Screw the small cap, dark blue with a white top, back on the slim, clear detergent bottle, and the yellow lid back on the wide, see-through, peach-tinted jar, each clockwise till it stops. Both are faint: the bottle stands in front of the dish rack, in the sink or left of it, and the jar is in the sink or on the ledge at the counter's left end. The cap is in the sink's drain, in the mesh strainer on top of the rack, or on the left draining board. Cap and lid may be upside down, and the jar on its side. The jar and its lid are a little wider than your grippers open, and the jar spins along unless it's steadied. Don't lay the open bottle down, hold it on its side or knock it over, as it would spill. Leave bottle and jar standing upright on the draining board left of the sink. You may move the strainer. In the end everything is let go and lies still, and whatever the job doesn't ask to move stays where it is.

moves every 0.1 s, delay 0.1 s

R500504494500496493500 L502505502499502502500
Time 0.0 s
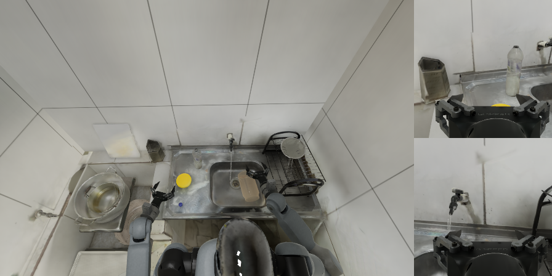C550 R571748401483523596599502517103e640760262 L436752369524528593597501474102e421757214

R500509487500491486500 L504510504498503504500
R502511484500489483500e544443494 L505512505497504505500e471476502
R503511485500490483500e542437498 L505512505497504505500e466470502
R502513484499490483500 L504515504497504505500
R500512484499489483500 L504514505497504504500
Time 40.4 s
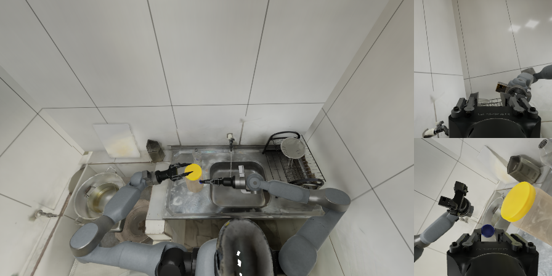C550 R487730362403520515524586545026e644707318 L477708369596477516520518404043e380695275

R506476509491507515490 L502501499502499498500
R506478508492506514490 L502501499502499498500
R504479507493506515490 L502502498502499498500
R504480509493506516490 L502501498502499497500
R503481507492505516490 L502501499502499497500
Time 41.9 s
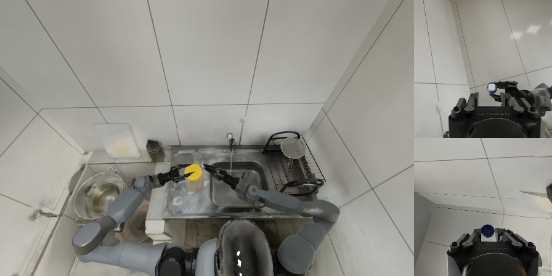C550 R492706372414468541473595518026e642731312 L479708369593468518526525407043e380696276

R500492502498501505490 L501500500
R500495501499501503490e495515497
Re497513496
hold
R500498499
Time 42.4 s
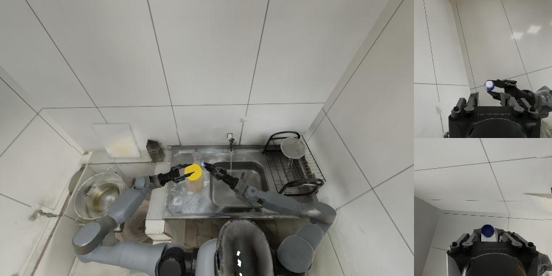C550 R493704373417465543469594515026e640736312 L479708369593467518527525407043e380697277

hold
hold
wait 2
L506497501507503501492
L513494503513506502492
L515492506515507503494
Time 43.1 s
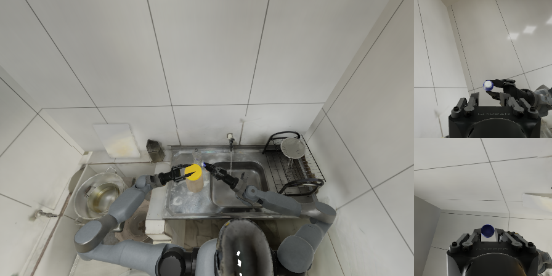C550 R493703373417465543468594515026e640736312 L482707368594467511523534409037e381699280

L514491507516506503500
L514490507514505503500
L512492506511504502500
L509494504508503501500
L507496502504501500500
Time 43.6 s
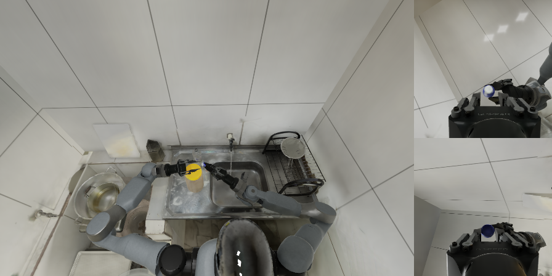C550 R493703373417465543468594515026e640736312 L489704370596471496512552416035e383707290

L506498501
L507498500
L508497499
L507497499
L507498499
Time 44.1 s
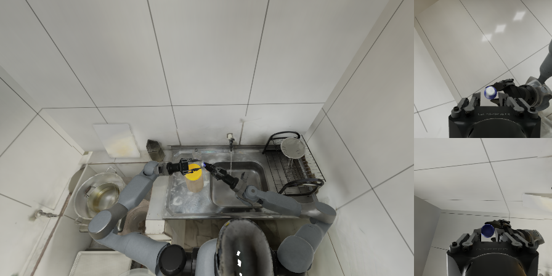C550 R493703373417465543468594515026e640736312 L492703371596472496512554417035e384708292

L506498499
L504498499501501500482
L502499500500501500482
L500499501500500500488
L499499501500499500491
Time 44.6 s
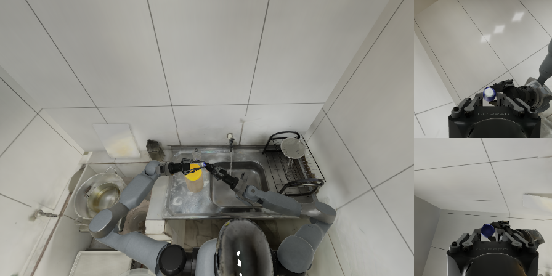C550 R493703373417465543468594516026e640736312 L494703370596472494511555417026e384708293

L499499501500500500491
L500499501500500499491
hold
hold
hold
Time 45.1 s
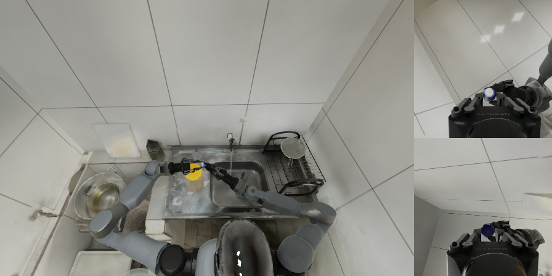C550 R493703373417465543468594516026e640736312 L494702370596472494511555417026e384708293

hold
R499501500500500500520
R499501500500500500520
R500500500500500500515
hold
hold
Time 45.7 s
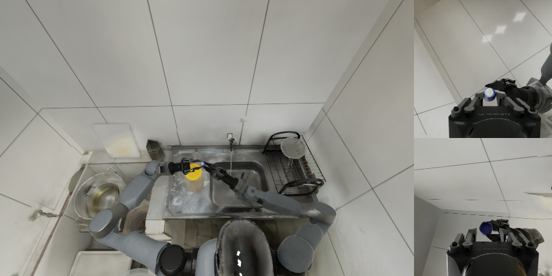C550 R492704373417465543468594515044e640736311 L494702371596471495512554417026e384708293

hold
hold
R512505496502500499500
R523511491503500497500
R519514495505499490539 L498504509493497503490
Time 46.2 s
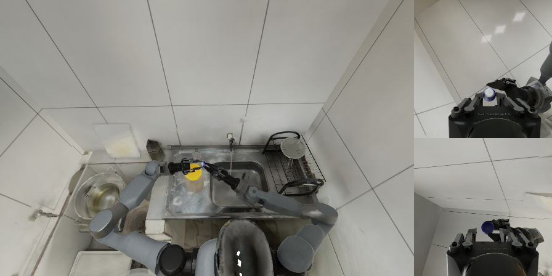C550 R497705371416465542470594518045e643734309 L494702371596471495512555417026e384707292

R510511499509498486539e514487487 L496508519487493507490
R507506505511498485527e509489493 L494507522485492508490
R506506508510499486509 L495506520484493507490
R505504508511499486500 L496507520485492507490e497484494
R503505507511498485500 L496508520485492507490e498482495
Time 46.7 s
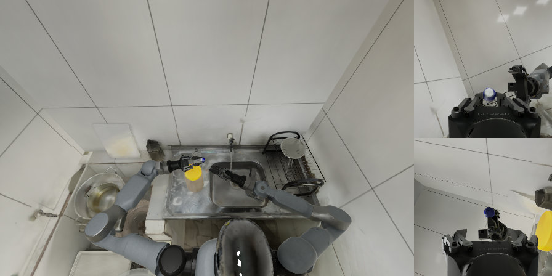C550 R500710371408481534492595532083e649727304 L492706381598484512517534408026e383705289

R503504509511498485500 L496507519485492507490
R503503509511498485500 L495508519485491507490
R503504509511498485500 L495507518486490506490
R503504509511498486500 L495507517486489506490
R502504509510498486500 L495507514487488505490
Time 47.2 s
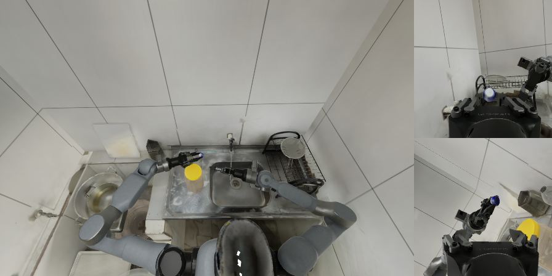C550 R501713374404502527516585550083e649720307 L490711392595503531530510405026e382700286

R500505509510498485500 L496506513488488505490
R500505509511498485500 L496506511488487505490
R500506510511498486500 L496504511489487505490
R499508512511497486500 L496505509490487505490
R498509513511497486500 L497505509490486505490
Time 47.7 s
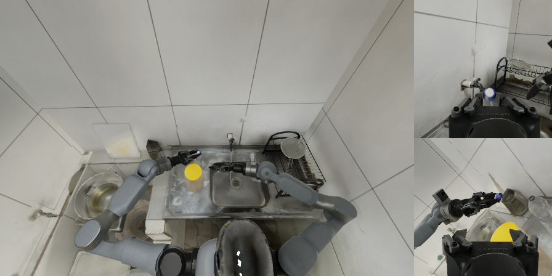C550 R501717379407526525536564568083e647712313 L486717401582524552555492417026e381699282

R497509515511497486500 L497505508490485504490
R496511515510497485500e489474517 L497505507491485504490
R495513519510497486500e487469518 L497506506491486505490
R496514521511497486500 L498505506492486505490
R494518524510497486500 L498504506492485505490
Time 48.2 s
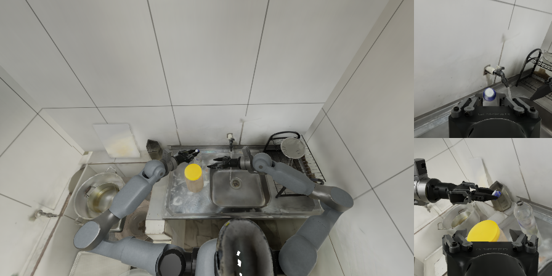C550 R500724388415545528546538580083e641702322 L482721406561541568578484440026e381697284

R492518526510496487500 L498506505492485505490e505484515
R491519527509496489500e479474519 L497505505493485505490e507480518
R491519528507497491500e479471517 L495507505492485506490
R492520529508497490500 L496507505492485506490
R492520528507497491500 L496506506493484505490
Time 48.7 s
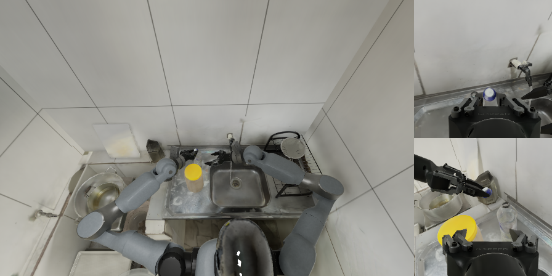C550 R495734401423556530545515588083e630692331 L479725410535557574594484468026e386689294

R491520527506497492500 L495506506493484505490
R491521527507498492500e474478514 L495507506492484505490
R492524523505498494500e476477511 L493506508492484505490e522473528
R495524517503498495500 L493505508493486504490e521475524
R499519513502500497500 L493502506496490503490
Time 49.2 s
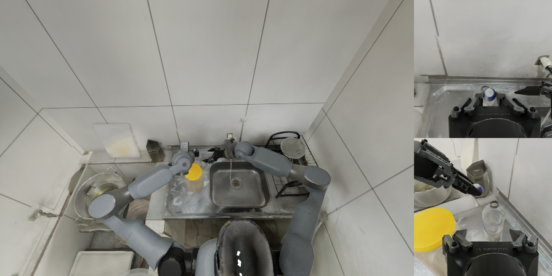C550 R491743412428562532542501591083e620686337 L478728412510569572599489496026e394679307

R498516507 L494502505497492503490
R498516505e491492503 L495503504496492503490
R498516504e490489503 L497502504497493502490
R499512504 L496501503498494501490
R499509503 L496502502498495501490
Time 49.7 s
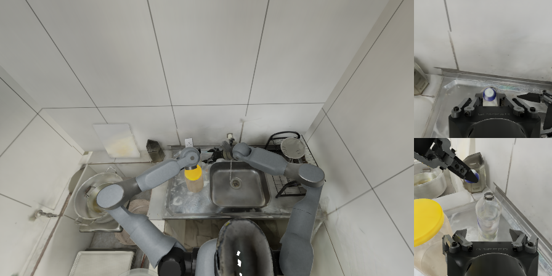C550 R490751415429562533542500591083e616685339 L476730414498573568599494510026e401674315

R499509502 L496501502498496502490
R499506500 L496503503496493502490
R499503500e495490500 L495504504495490503490
Re494487500 L494504505495489503490
L495503504497492502490
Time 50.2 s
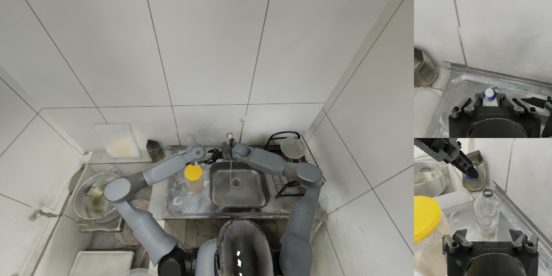C550 R490753416429562533542500591083e614684340 L475731416487577562597499523026e407671320

L496502503499497501490
L498502500
L498502499
L498502499
L499502499
L499502499
hold
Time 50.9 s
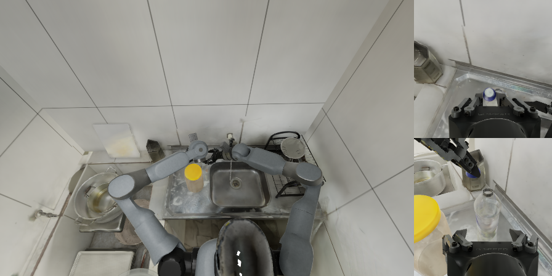C550 R490753416429562533542500591083e613683340 L474731417483578560596500527026e410669322

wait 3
R490509505501496502500 L503502498
R482516509502493503500 L505504497
R489517508500496501500 L505503498
R489510508500498501500 L505502498
R486506509501498502500 L505502498
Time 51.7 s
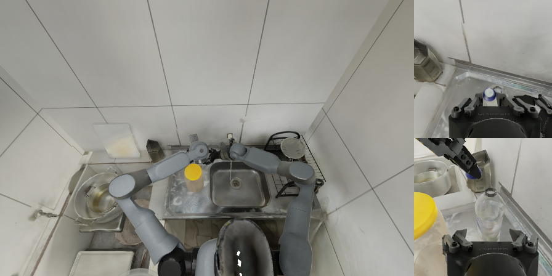C550 R484757418425560529536500593083e608686343 L475733416483578560596500527026e410670323

R485508506501497502500 L506503498
R491505505 L504502499
R493503504 L504501499
R492502503500499500500 L504501499
R491502502e495511503 L504501499
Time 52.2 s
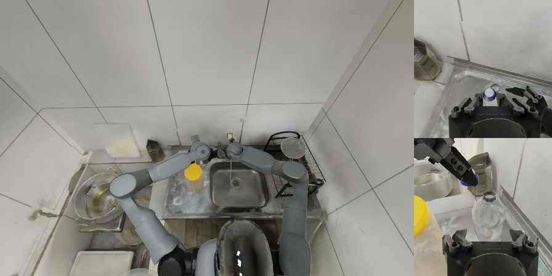C550 R478760421423558527532500595083e602690346 L476734415483578560596500527026e411670323

R493501503500499501500e497512503 L503501499
R493501502 L503501499
R493501503 L503501499
R494501502501499500500 L503501500
R497501501501499500463 L502501500e503495500
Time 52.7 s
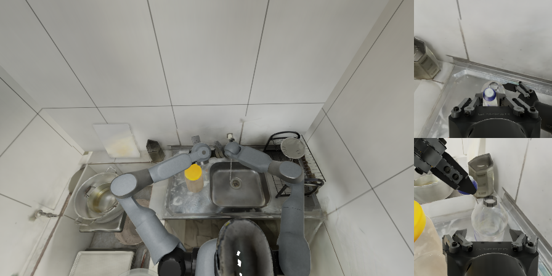C550 R475760422422557526531500595083e600692347 L477734414483578560596500527026e412670324

R500501501500500500463 Le502495499
R500501500500500500474 L502497501
R500501499500500500486 L503497501
R500501499500500500486 L503498501
R500501500500500500486 L502498501
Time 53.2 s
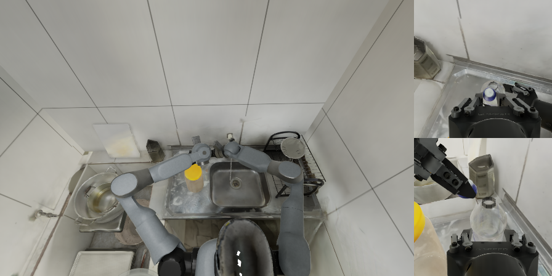C550 R474760422422557526531499595062e599693347 L477735414482578560596501527026e412669324

R501501500500508500490 L501498500
R501501501500516500490
R500501496499509500490e510508498
R498501494e504507499
hold
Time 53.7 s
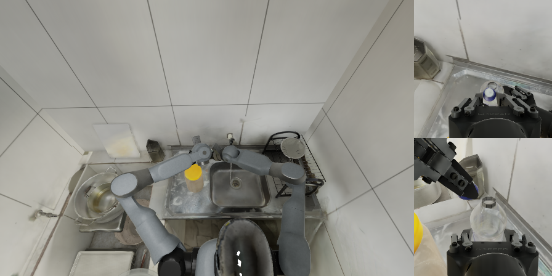C550 R475760423426557537544499590062e602694346 L478735414483578560596500527026e412668324

hold
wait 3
L500504510
L500507518
L497509519
L496510514
